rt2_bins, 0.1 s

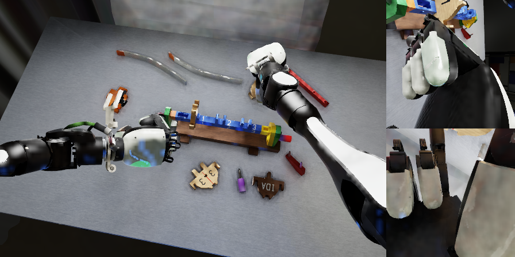R 626 -117 15, -1 17 -98, -100 -7 -1, 67, tips 37 120 70, 41 30 81, 24 77 -1, 40 74 -13, 55 71 -26. L 430 156 60, 49 -1 -87, 0 -100 1, 89, tips 13 -131 84, 17 -18 93, 15 -74 14, 32 -73 3, 49 -72 -7. Camera 152 16 750, 40 6 -92, 14 -99 0

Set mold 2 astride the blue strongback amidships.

0 128 128 131 128 128 127 194 128 128 128 128 128 128 128 128 128 128 128 128 128 128 128 128 128 128 128 128 128 1 128 128 128 128 128 128 128 128 128 128 128 128 128 128 128
